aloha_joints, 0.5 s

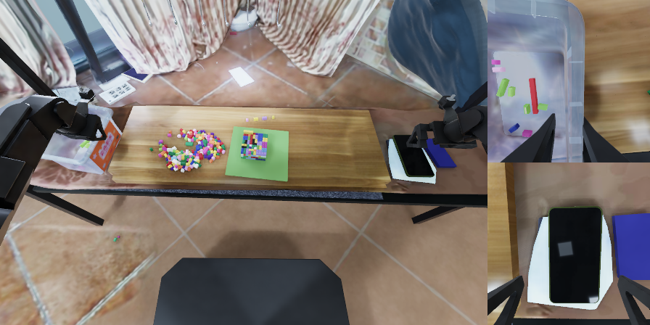R joints -34 40 13 -39 -36 22 61, 599 -529 67, 26 1 -97, -1 -100 -1, 100. L joints 33 -38 -19 47 39 -20 -63, 614 474 73, 26 -3 -97, -12 -99 0, 25. Torso joints 172. Base. Camera 217 25 612, 50 0 -87, 1 -100 0
[0.575, -0.670, -0.328, 0.827, 0.672, -0.358, -1.100, 0.25, -0.589, 0.690, 0.223, -0.686, -0.632, 0.391, 1.066, 1.00, 0.172, 0.000, 0.000, 0.000]

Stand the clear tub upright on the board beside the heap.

[0.584, -0.671, -0.322, 0.837, 0.675, -0.348, -1.125, 0.00, -0.589, 0.690, 0.223, -0.686, -0.632, 0.391, 1.066, 1.00, 0.172, 0.000, 0.000, 0.000]
